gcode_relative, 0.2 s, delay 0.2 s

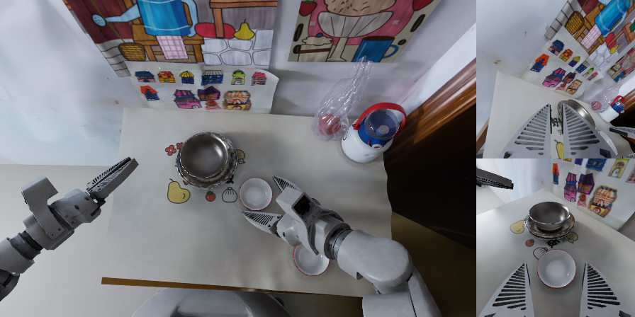R 552 -125 63, 44 53 -72, 77 -64 0, 104. L 610 196 99, 77 -58 -27, -31 -71 63, 20. Base. Camera 413 -87 769, 31 3 -95, 5 -100 -2

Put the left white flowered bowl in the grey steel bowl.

T1 G91 G1 X1.8 Y6.1 Z-12.9 A0.4 B0.2 C0.1 S103.8
T2 G91 G1 X0.0 Y0.0 Z0.0 A0.0 B0.0 C0.0 S21.3
